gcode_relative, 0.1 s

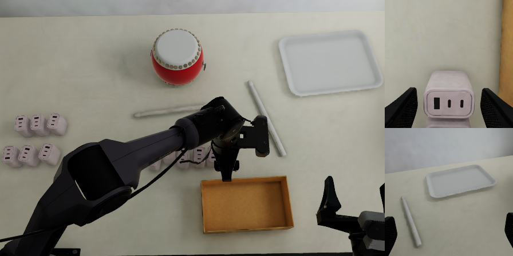R 177 -310 209, 96 -4 -26, -6 -100 -6, 100. L 283 -80 51, 2 -14 -99, -100 -4 -1, 60. Camera 17 -13 858, 38 3 -93, 5 -100 -1

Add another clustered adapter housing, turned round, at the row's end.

T2 G91 G1 X0.8 Y7.3 Z13.2 A-0.2 B0.0 C3.0 S62.1
